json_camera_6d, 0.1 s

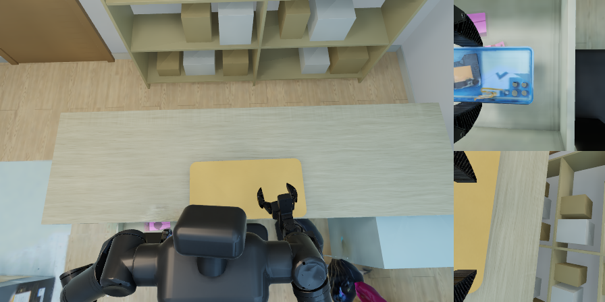R 197 147 1199, -12 -61 78, 98 -18 1, 105. L -282 450 1376, 1 31 95, 2 95 -31, 72. Camera 1406, -1 -31 -95
{"right": {"position": [0.197, 0.147, 1.199], "rotation": [-0.131, -0.770, -0.625, 0.984, -0.176, 0.010], "gripper": 0.105}, "left": {"position": [-0.282, 0.450, 1.376], "rotation": [1.000, -0.024, -0.001, 0.023, 0.950, -0.311], "gripper": 0.072}}

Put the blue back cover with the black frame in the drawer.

{"right": {"position": [0.197, 0.147, 1.199], "rotation": [-0.131, -0.770, -0.625, 0.984, -0.176, 0.010], "gripper": 0.105}, "left": {"position": [-0.281, 0.457, 1.396], "rotation": [1.000, -0.024, -0.003, 0.022, 0.951, -0.310], "gripper": 0.031}}
